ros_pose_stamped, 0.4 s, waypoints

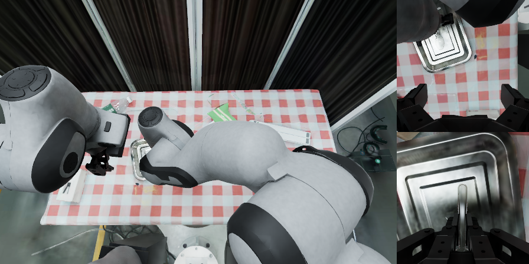R 423 161 40, -2 0 -100, -99 -16 2, 7. L 332 254 320, 1 0 -100, -100 -3 -1, 85. Camera 186 0 884, 38 5 -92, 12 -99 0
right_pose: {position: {x: 0.4226, y: 0.1609, z: 0.0401}, orientation: {x: 0.761, y: -0.649, z: -0.006, w: 0.006}}
right_gripper: {position: 0.0071}
left_pose: {position: {x: 0.3316, y: 0.2542, z: 0.3196}, orientation: {x: -0.717, y: 0.697, z: -0.001, w: 0.004}}
left_gripper: {position: 0.0850}

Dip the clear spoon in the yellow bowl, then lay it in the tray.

right_pose: {position: {x: 0.4249, y: 0.1710, z: 0.0280}, orientation: {x: 0.765, y: -0.644, z: -0.001, w: 0.002}}
right_gripper: {position: 0.0048}
